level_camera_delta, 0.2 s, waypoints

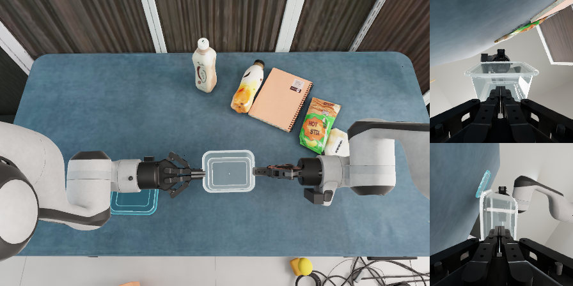R 106 768 263, -100 0 1, 0 -90 -44, 1. L -60 766 256, 100 2 3, -2 -45 89, 1. Camera 873, -2 91 41, 100 2 0

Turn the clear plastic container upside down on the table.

R494487491448497498499 L505488497447501498499
